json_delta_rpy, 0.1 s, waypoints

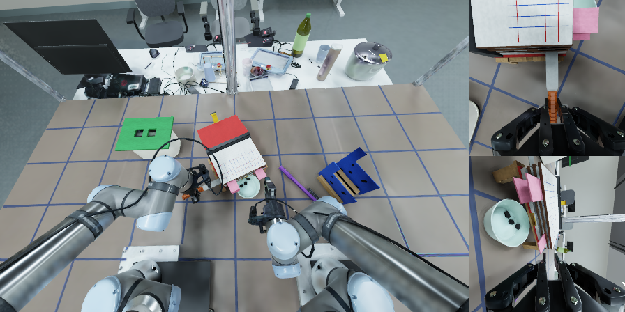R 365 -144 145, 94 3 -35, 35 1 94, 21. L 342 164 100, 2 -3 -100, -91 -41 0, 21. Camera 181 -34 810, 42 3 -91, -2 -100 -5

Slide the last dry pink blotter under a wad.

{"right": {"position": {"x": 11.2, "y": -25.0, "z": 8.5}, "rotation": {"roll": -0.3, "pitch": 2.7, "yaw": 0.0}, "grip": 0.25}, "left": {"position": {"x": -5.8, "y": 11.8, "z": -0.5}, "rotation": {"roll": 1.0, "pitch": 0.6, "yaw": 0.0}, "grip": 0.00}}
